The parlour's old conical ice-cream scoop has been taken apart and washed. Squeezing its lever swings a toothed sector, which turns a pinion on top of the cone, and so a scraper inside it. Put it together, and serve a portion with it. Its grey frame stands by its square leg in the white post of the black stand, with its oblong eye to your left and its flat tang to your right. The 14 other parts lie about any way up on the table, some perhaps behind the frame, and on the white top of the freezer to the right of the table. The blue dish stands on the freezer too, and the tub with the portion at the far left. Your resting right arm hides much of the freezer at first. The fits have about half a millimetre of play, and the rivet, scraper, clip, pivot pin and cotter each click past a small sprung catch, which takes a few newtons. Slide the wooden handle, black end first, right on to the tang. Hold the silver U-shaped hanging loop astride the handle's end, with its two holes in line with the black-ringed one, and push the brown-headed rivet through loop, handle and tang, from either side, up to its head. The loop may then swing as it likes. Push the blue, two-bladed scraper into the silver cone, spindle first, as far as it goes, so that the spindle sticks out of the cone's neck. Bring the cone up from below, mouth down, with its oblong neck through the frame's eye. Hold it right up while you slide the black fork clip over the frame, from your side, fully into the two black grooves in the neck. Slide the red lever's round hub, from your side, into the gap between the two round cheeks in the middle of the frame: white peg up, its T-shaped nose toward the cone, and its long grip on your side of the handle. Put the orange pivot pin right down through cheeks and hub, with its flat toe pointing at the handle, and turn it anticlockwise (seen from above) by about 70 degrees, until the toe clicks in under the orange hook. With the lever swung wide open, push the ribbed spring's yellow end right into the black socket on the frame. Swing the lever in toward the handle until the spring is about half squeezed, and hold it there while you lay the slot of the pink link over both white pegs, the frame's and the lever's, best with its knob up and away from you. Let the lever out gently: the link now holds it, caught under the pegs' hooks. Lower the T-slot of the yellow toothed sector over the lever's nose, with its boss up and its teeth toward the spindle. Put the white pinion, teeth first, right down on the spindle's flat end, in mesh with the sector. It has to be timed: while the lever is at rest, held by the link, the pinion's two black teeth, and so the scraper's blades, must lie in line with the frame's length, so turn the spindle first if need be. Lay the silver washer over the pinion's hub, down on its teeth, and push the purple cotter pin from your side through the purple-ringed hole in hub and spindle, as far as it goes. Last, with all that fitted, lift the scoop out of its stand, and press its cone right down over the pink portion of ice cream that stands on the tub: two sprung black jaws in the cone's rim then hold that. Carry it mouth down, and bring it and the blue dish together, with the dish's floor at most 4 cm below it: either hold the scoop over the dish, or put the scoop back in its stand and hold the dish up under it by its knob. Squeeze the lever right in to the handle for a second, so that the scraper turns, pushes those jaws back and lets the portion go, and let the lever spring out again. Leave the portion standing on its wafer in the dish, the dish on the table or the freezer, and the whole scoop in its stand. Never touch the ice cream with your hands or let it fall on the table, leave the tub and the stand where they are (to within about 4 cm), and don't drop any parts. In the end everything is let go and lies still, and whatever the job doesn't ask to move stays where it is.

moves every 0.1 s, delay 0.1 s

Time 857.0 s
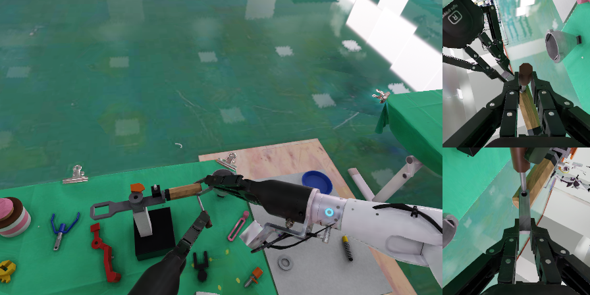C550 R501635340420539546452413490013e592577242 L501640319543522587472595490015e420595195

R499501498 L492497506
L492497506
L492497505
L492497505
